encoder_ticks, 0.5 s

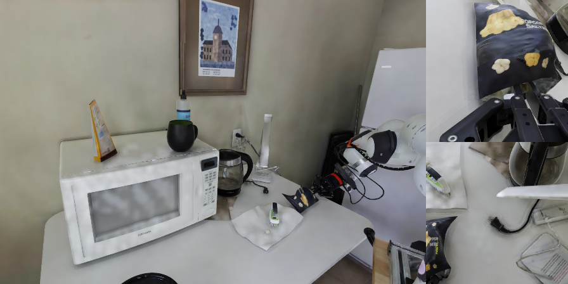R joints -69 81 -6 -48 57 85 -2, 519 391 34, -67 59 -44, 27 75 60, 13. Camera -598 211 599, 77 56 -30, 60 -80 4
1260,2971,1980,1499,2692,3013,2021,13

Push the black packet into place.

1270,2969,1981,1506,2686,3008,2009,0
